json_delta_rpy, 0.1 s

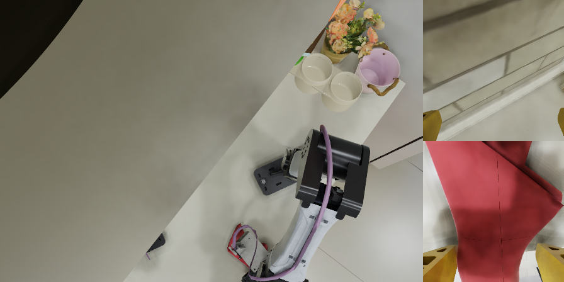R -190 -60 14, -2 -4 -100, 34 -94 3, 63. L 272 168 317, 83 -2 -56, -2 -100 1, 94. Camera -68 29 1027, 21 -10 -97, -42 -91 0

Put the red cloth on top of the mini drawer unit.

{"right": {"position": {"x": 0.3, "y": 0.8, "z": -0.2}, "rotation": {"roll": 0.0, "pitch": 0.0, "yaw": -0.3}, "grip": 0.61}}
